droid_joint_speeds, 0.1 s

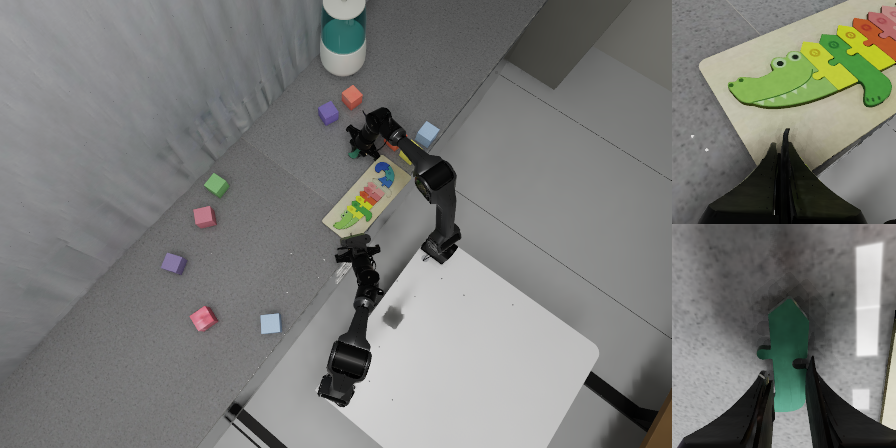R joints -16 112 -92 10 67 82, 411 -374 28, 19 8 -98, -97 15 -17, 20. L joints -69 104 -60 77 26 -99, 237 -109 17, 63 -45 -63, -61 -79 -5, 0. Camera 80 183 1365, 17 -22 -96, -79 -61 0

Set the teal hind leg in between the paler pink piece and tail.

[-0.02, -0.06, 0.09, 0.04, -0.05, -0.69, 0.86, 0.00, 0.00, 0.00, 0.00, 0.00, 0.00, 1.00]
